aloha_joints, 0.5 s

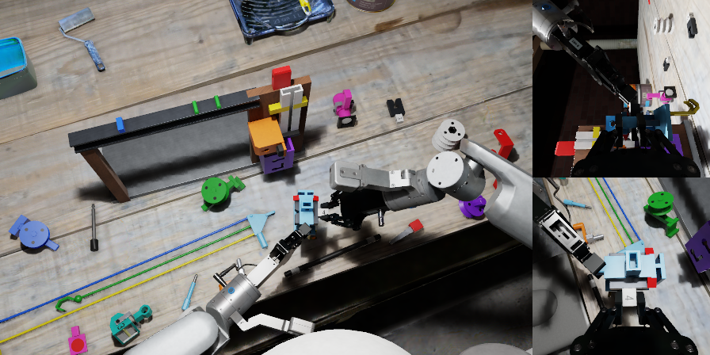R joints 42 81 -47 -119 52 36 43, 369 -173 181, 25 65 -72, 94 -35 0, 16. L joints -39 41 84 -115 45 11 8, 347 -114 178, 45 -90 1, 2 -1 -100, 16. Camera 119 34 1067, 37 -12 -92, -31 -95 0
[-0.685, 0.718, 1.467, -2.006, 0.791, 0.185, 0.139, 0.23, 0.727, 1.405, -0.822, -2.074, 0.902, 0.625, 0.754, 0.23]

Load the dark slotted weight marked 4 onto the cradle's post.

[-0.685, 0.718, 1.467, -2.007, 0.791, 0.185, 0.139, 0.00, 0.729, 1.401, -0.821, -2.073, 0.891, 0.616, 0.761, 0.00]
